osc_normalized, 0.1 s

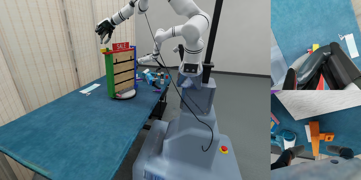R 552 -403 100, 15 -60 -78, 94 33 -7, 47, tips -4 88 130, -14 128 152, -15 87 76, -34 79 72, -51 80 66. L 528 126 407, 8 25 -96, 93 -37 -2, 28, tips 2 92 123, 21 120 149, 21 87 84, 37 78 73, 54 80 67. Camera 1 906 486, 34 -85 -40, -93 -37 -1

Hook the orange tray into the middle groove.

[0.003, -0.020, -0.010, -0.056, -0.006, 0.010, 0.16, 0.000, 0.000, 0.000, 0.000, 0.000, 0.000, 0.000, 0.000, 0.000, 0.000, 0.000, 0.000, 0.000, 0.000, 0.000, 0.000, 0.000, 0.000, 0.000, 0.000, 0.000, 0.34, 0.000, 0.000, 0.000, 0.000, 0.000, 0.000, 0.000, 0.000, 0.000, 0.000, 0.000, 0.000, 0.000, 0.000, 0.000]
